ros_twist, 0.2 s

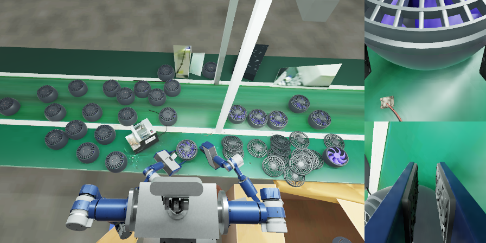R 425 -139 45, 61 37 -70, -60 -36 -71, 13. L 364 8 42, 50 -53 -68, -73 -68 -1, 86. Camera -83 -20 1346, 48 1 -88, 2 -100 0

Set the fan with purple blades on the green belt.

right_twist: {linear: {x: 0.094, y: 0.066, z: -0.025}, angular: {x: -0.08, y: 0.16, z: -0.42}}
right_gripper: {position: 0.012}
left_twist: {linear: {x: 0.000, y: -0.001, z: -0.007}, angular: {x: 0.00, y: 0.00, z: 0.00}}
left_gripper: {position: 0.086}
